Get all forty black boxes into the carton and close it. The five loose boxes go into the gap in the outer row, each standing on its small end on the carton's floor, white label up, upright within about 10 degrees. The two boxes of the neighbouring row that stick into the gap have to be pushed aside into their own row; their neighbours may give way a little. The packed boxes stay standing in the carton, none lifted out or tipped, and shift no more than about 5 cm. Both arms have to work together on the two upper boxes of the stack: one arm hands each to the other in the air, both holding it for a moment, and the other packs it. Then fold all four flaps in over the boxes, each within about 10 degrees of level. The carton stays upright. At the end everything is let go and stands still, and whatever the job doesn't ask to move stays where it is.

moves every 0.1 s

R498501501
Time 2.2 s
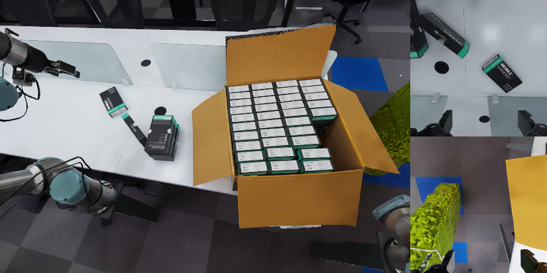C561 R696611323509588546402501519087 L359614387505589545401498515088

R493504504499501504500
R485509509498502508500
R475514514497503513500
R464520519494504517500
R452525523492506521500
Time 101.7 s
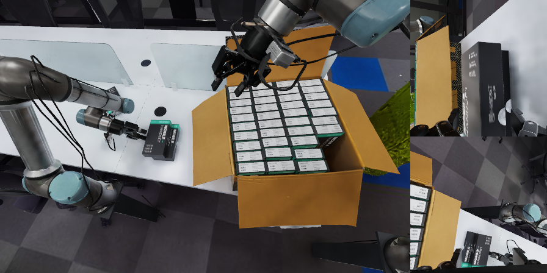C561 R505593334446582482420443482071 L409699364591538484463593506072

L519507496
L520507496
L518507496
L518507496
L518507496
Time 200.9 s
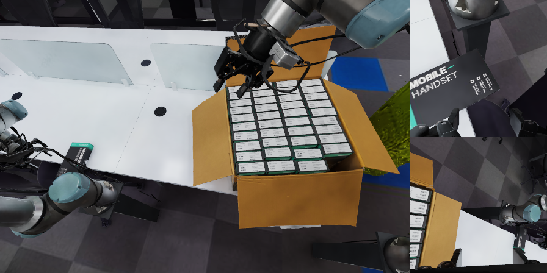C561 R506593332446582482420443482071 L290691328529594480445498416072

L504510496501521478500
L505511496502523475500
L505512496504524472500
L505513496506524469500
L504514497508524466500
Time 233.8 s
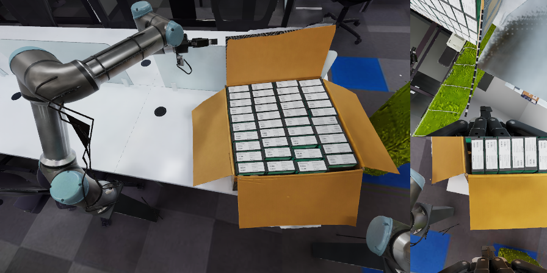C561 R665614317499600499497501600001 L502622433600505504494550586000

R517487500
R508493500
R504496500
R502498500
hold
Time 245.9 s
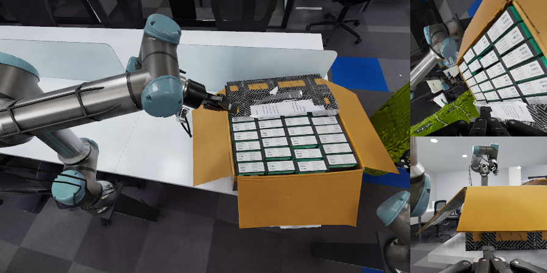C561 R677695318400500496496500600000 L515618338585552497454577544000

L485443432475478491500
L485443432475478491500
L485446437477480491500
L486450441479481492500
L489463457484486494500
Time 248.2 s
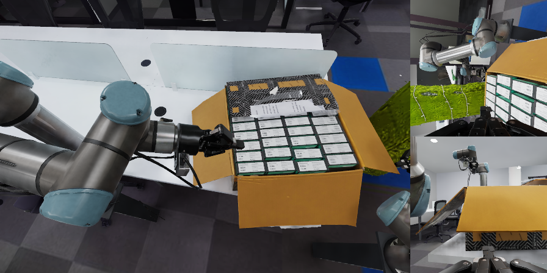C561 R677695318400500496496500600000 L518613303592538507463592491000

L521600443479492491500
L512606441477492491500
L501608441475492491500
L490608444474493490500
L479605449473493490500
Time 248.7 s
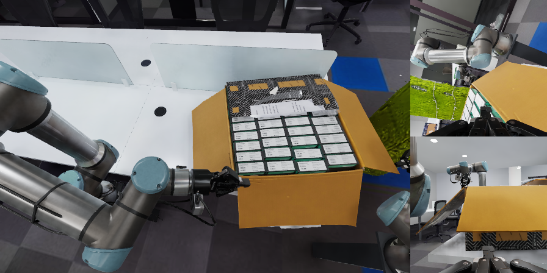C561 R677695318400500496496500600000 L522644285595530506474591467000

L470600456473494491500
L463593464473494491500
L458584472474495492500
L457573479475495492500
L457562486478496493500
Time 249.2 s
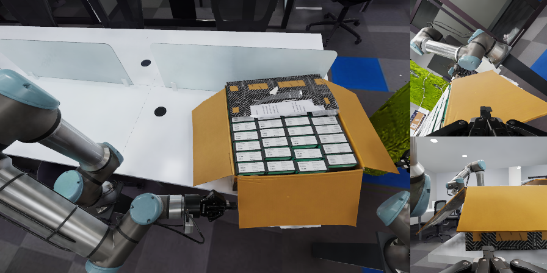C561 R677695318400500496496500600000 L512670274598521505485580442000

L461551492481497494500
L467540496484498496500
L475528498488498497500
L483518500492499499500
L490511500496499499500
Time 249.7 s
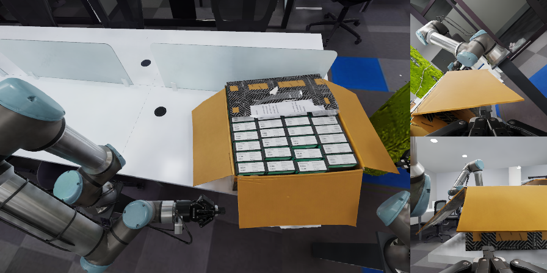C561 R677695318400500496496500600000 L503681272598517504490570430000

L494507500
L497504500
L498503501
L499502501
L499502501
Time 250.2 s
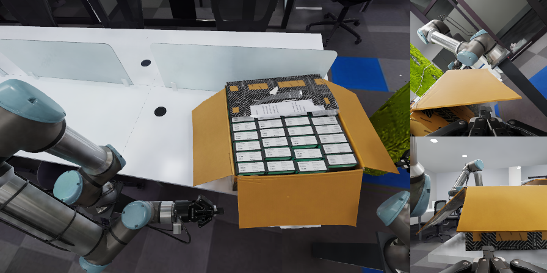C561 R677695318400500496496500600000 L502682272598517504491570429000

hold
hold
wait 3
L505502503500500499500
L509505506500500497500
L509505506500500497500
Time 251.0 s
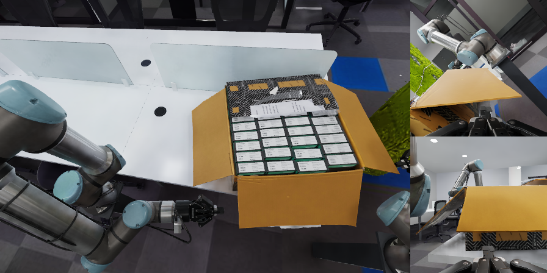C561 R677695318400500496496500600000 L503683273599516504492570429000

L512507508500500495500
L513508510500500495500
L514509511500500494500
L516510512500500494500
L517510512500500493500
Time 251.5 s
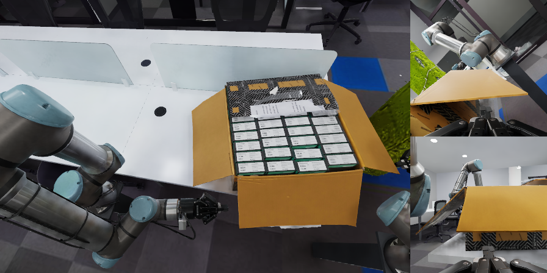C561 R677695318400500496496500600000 L507686276599511504495570429000

L517510512500500493500
L519508511501500494500
L520507510501500494500
L521506508501500495500
L522504506500500495500
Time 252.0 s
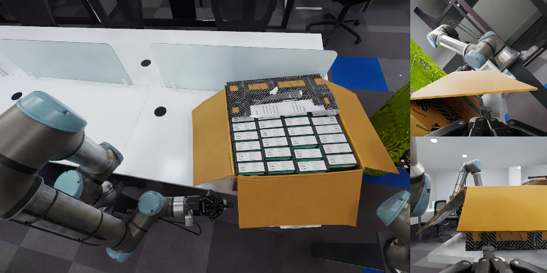C561 R677695318400500496496500600000 L512688279600505504500571429000

L523503504500500496500
L523501503500500496500
L523493495500500496500
L524485487500500495500
L518472477500499494500
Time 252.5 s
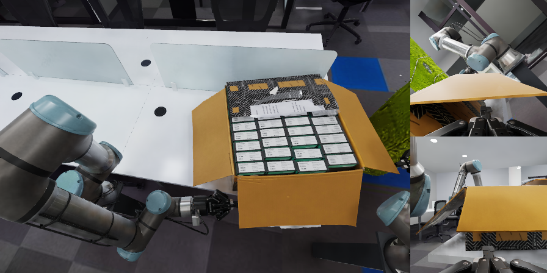C561 R677695318400500496496500600000 L519687279600500505503571429000

L513462468500499494500
L508451465500498495500
L505443465500497496500
L503437471500497497500
L502433477500496498500
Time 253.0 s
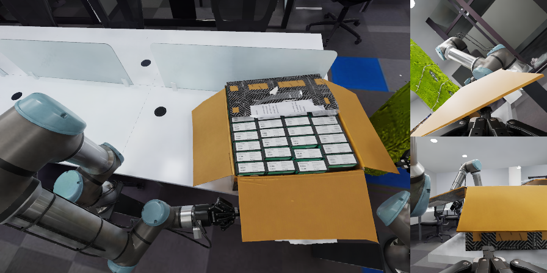C561 R677695318400500496496500600000 L522674269600496507508571430000

L501431486500496499500
L500429493500496499500
L500430505500496500500
L499431515500496500500
L499436528500496501500
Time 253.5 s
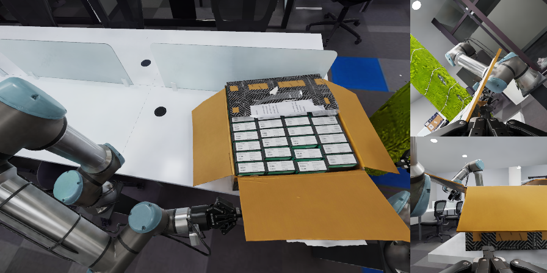C561 R677695318400500496496500600000 L522654268599496511511571430000

L499441538500495501500
L499445546500495501500
L499449550499495502500
L499452553499495503500
L499455554499496504500
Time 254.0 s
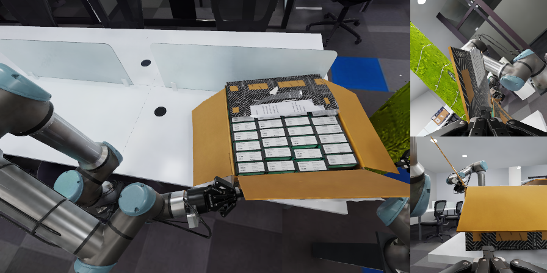C561 R677695318400500496496500600000 L522638281599498516513571431000

L499458553499496506500
L499461552498497508500
L499463551498497510500
L499465551498497511500
L499472545498498511500
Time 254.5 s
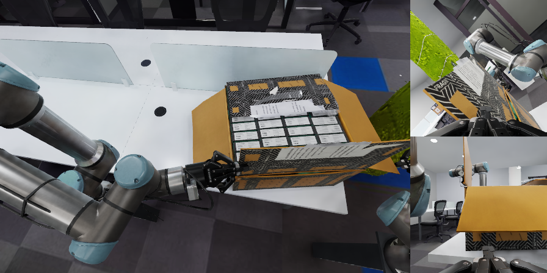C561 R677695318400500496496500600000 L522627297598507519509571430000

L499478538498498511500
L499484532498498510500
L499488528498499509500
L499492521498499507500
L500498519498499508500
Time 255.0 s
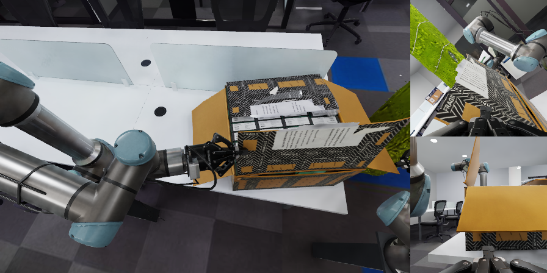C561 R677695318400500496496500600000 L521622306596517521503570429000

L500503519498499509500
L501507520497499511500
L501507517498500510500
L501511516498500510500
L501514515498500510500
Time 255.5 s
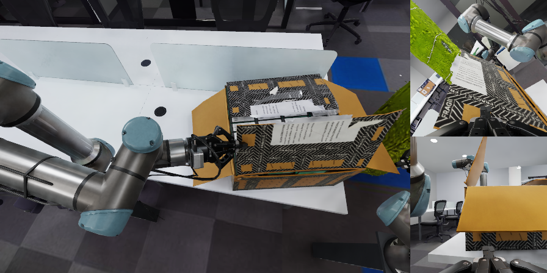C561 R677695318400500496496500600000 L521624311594527521496568427000

L501516515498500511500
L501518515497500511500
L501519514497500512500
L500519514497500511500
L500519513497500511500
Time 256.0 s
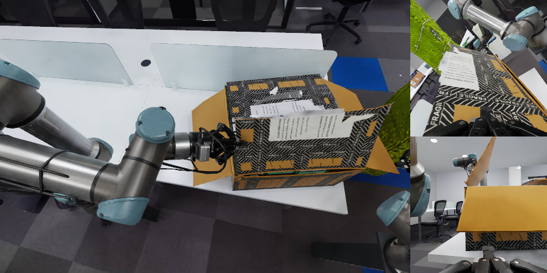C561 R677695318400500496496500600000 L521630316590538520489565425000

L500520513498500511500
L501519513498500511500
L501520513498500511500
L501520513498500511500
L501520513498500511500
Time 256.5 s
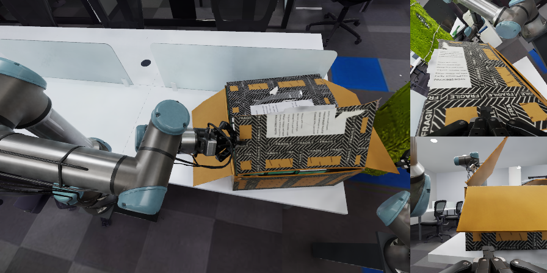C561 R677695318400500496496500600000 L522636319585549519481562424000

L502520512498500510500
L502520512498500510500
L503520511498500509500
L503521511498500509500
L503521511498500509500
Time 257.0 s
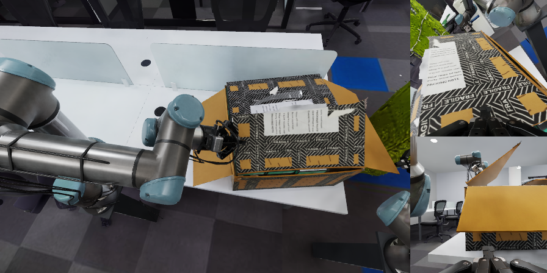C561 R677695318400500496496500600000 L522642323580558518475558422000

L503521510498500508500
L504521510498500508500
L504521510498500508500
L504521510498500507500
L504521510498500507500
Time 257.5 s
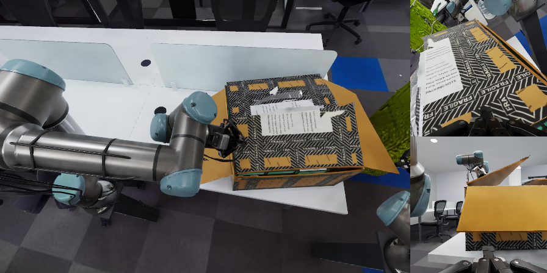C561 R677695318400500496496500600000 L523649326575565516470554421000

L505521509498500507500
L504520508499500506500
L504519507499500505500
L504518507499500505500
L503516506499500504500
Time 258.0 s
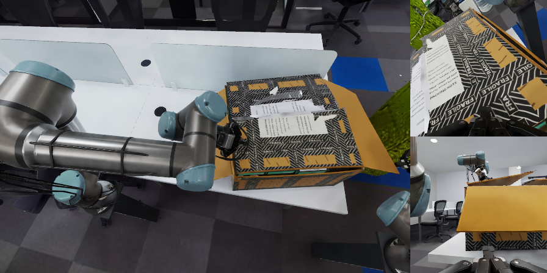C561 R677695318400500496496500600000 L524655328570569515467551420000

L503513505
L502509503
L501504502
L497489503499499499500
L493475504498499498500
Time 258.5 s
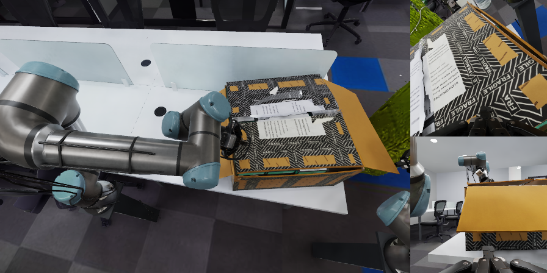C561 R677695318400500496496500600000 L525657329569571515466550420000

L477460512493495492500
L462447519488492486500
L448440526484490482500
L439437530481488479500
L450451524485491483500
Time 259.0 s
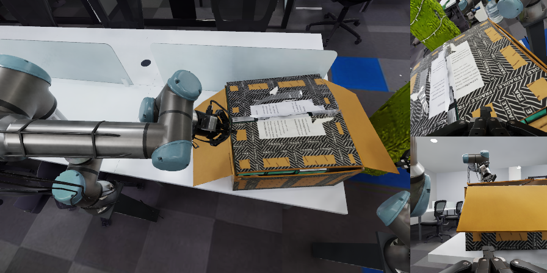C561 R677695318400500496496500600000 L514643335577562513480543412000

L448451525484490482500
L445449526483490481500
L440444529482489479500
L451455523485491483500
L448452525485490482500
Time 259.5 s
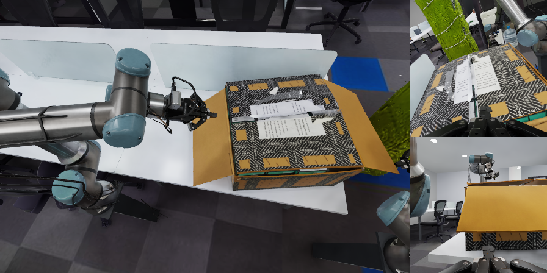C561 R677695318400500496496500600000 L498628342587549512496530405000

L450454524485491483500
L448452525484490483500
L460463519488493487500
L472474513492495491500
L484485507495497494500
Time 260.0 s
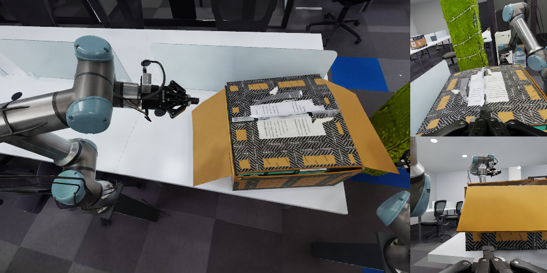C561 R677695318400500496496500600000 L485616349592537514508517402000

L491492504498499497500
L496496502
L498498501
L499498500
hold
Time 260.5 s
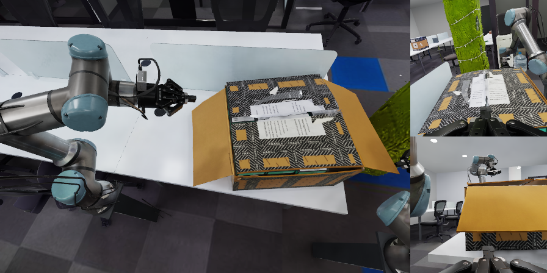C561 R677695318400500496496500600000 L483614349593535514509515402000

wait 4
L501503501
L504510503499499499500
L507521508
L511535513498499497500
L512549518497498496500
L513562523496498495500
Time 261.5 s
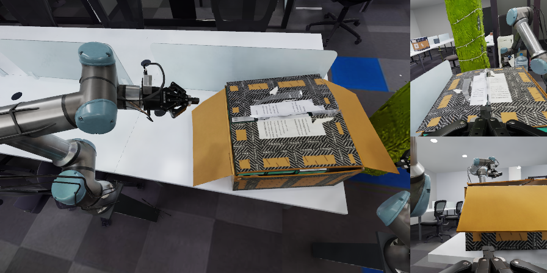C561 R677695318400500496496500600000 L485621352593533514510514401000

L510574527496498495500
L505584530496498494500
L498592531496498493500
L490597531496498493500
L480599529495498492500
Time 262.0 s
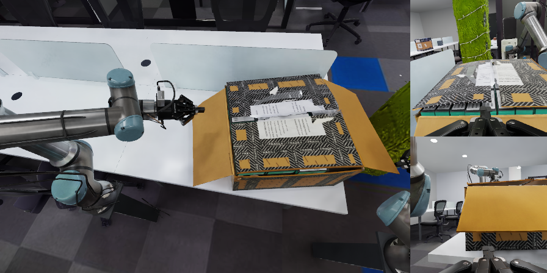C561 R677695318400500496496500600000 L487646361595528515513509401000

L470599526496498492500
L460596521496498492500
L452591516496498492500
L446583510497498492500
L442575505497498492500
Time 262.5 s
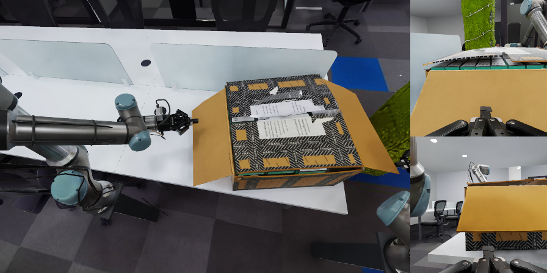C561 R677695318400500496496500600000 L475674367597520516516504401000

L440565500498498493500
L441555496498498494500
L445545492498498495500
L452536491498499495500
L460527491499499496500
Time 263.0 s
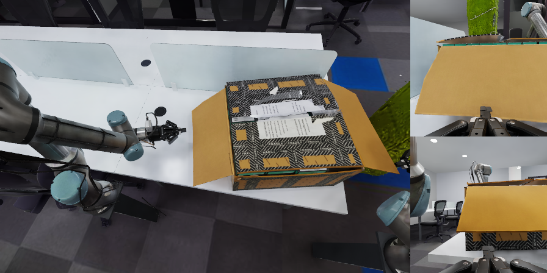C561 R677695318400500496496500600000 L459691365597514518518501402000

L471519493
L481511495
L488507497
L494503498
L496502499
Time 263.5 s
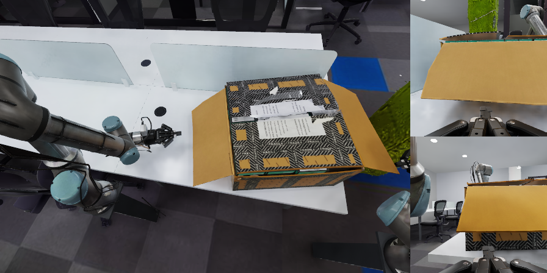C561 R677695318400500496496500600000 L453694364598512518518500402000

L498501500
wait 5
L505503500
L511506500
L511506500
L515507501
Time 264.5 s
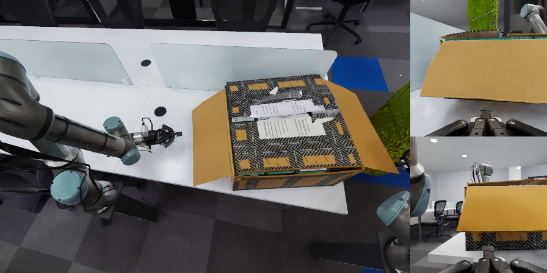C561 R677695318400500496496500600000 L454695364598512518518500402000

L518508501
L520509501
L522509501
L523510501
L521509501
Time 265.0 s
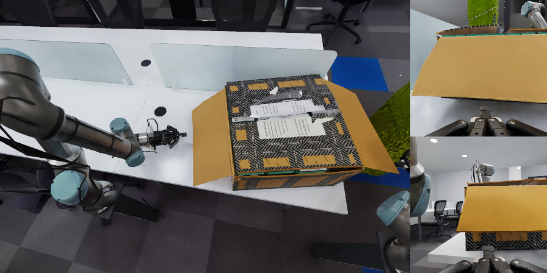C561 R677695318400500496496500600000 L460698364598512518518500402000

L522507500
L523505500
L523504500
L524502501
L524500501
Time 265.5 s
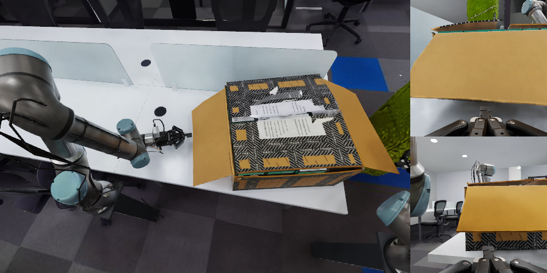C561 R677695318400500496496500600000 L466700364598512518518500402000

L525499501
L525498501
L526497501
L526497501
L526497501
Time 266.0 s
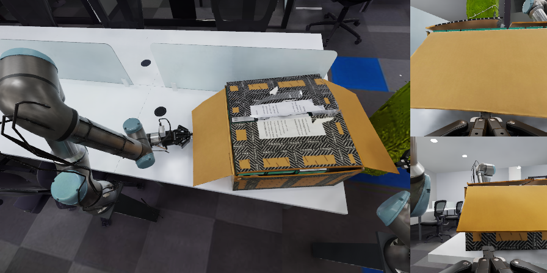C561 R677695318400500496496500600000 L474699365598512518518500402000

L523498500
L512492500
L500487499
L490480499500500498500
L483474499501500497500
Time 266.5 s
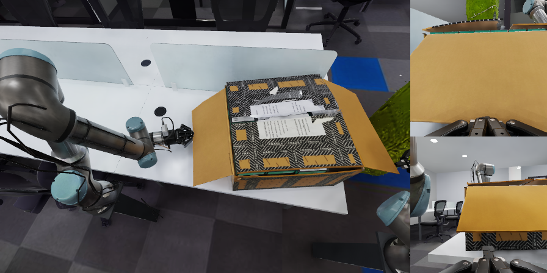C561 R677695318400500496496500600000 L476697365598512518518500402000

L478470499501500495500
L476468499501500494500
L477466499501500494500
L477464500501500493500
L479462500501500493500
